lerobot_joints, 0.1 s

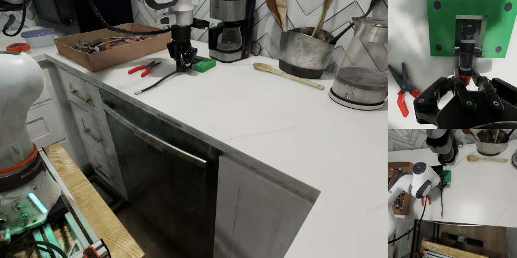R joints 70 51 -75 -101 54 109 150, 629 134 20, 1 3 -100, 17 -99 -2, 31. Camera 37 -607 392, 54 61 -58, 75 -67 -2
{"j1.pos": 69.9, "j2.pos": 51.3, "j3.pos": -74.7, "j4.pos": -100.5, "j5.pos": 54.3, "j6.pos": 108.9, "j7.pos": 150.3, "grip.pos": 38}

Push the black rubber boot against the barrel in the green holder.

{"j1.pos": 65.2, "j2.pos": 55.6, "j3.pos": -72.4, "j4.pos": -93.9, "j5.pos": 55.4, "j6.pos": 107.0, "j7.pos": 152.4, "grip.pos": 0}
